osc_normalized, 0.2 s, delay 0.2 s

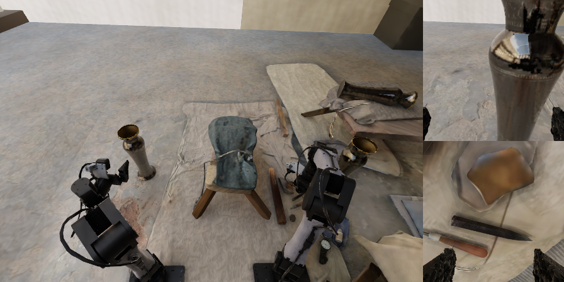R 323 -400 74, -2 -2 -100, 68 -73 0, 61. L 379 425 218, 99 -14 -2, -14 -99 2, 93. Camera -115 28 870, 68 -1 -73, -2 -100 0

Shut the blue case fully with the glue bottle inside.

[-0.052, -0.048, 0.010, -0.020, -0.004, -0.218, -0.31, 0.000, 0.000, 0.000, 0.000, 0.000, 0.000, -1.00]
